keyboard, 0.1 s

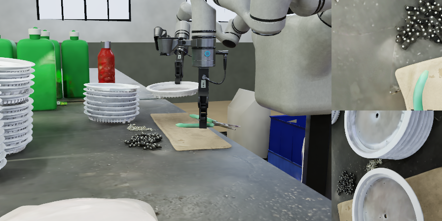R 43 131 1291, -10 76 -64, 11 64 76, 9. L 91 188 874, 0 100 1, 12 -1 99, 16. Camera 253, 0 18 98, 100 0 0

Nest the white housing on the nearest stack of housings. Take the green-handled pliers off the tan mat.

R> a7 r17 s1 k1 e2 x9 L> d6 f2 s19 x16
